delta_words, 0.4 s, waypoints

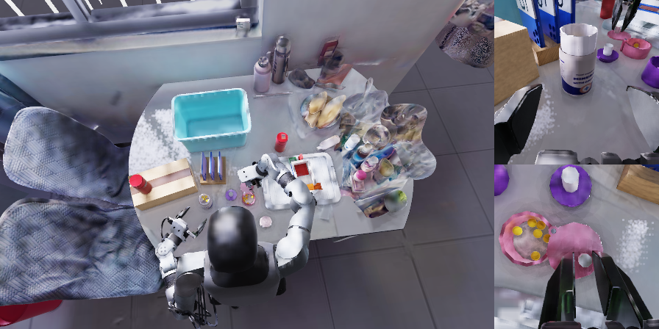R -1 1026 333, -46 86 -20, -38 1 93, 15. L -201 1011 199, 56 22 80, 82 -1 -58, 78. Camera 1068, -1 93 37, 100 1 0

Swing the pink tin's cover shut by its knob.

R right 14 near 11 tipnear 1 cw 13 tipleft 3 close 1 L right 0 tipaway 0 open 1
